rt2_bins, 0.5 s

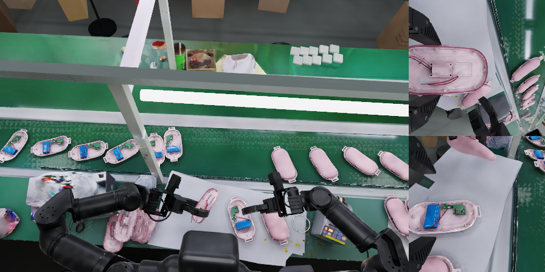R 276 -183 104, -7 57 -82, 23 -79 -56, 108. L 274 18 112, 2 -78 -63, -51 -55 66, 88. Camera 42 6 1247, 47 3 -88, 7 -100 1

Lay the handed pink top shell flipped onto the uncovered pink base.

0 140 178 146 195 143 119 0 131 117 147 78 161 154 88
